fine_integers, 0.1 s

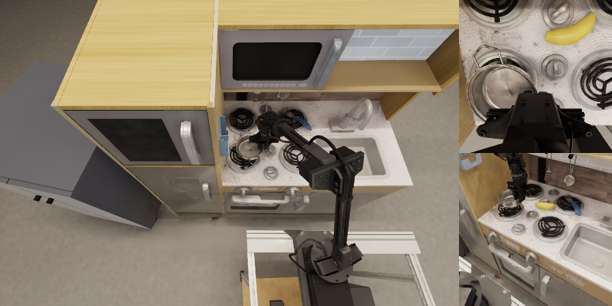R 363 128 85, 0 0 -100, -3 -100 0, 8. Camera 6 250 767, 44 -1 -90, -3 -100 0
36285,12842,8513,31372,-447,-54,845

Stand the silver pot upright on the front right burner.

36265,11594,8318,31424,-408,-141,0
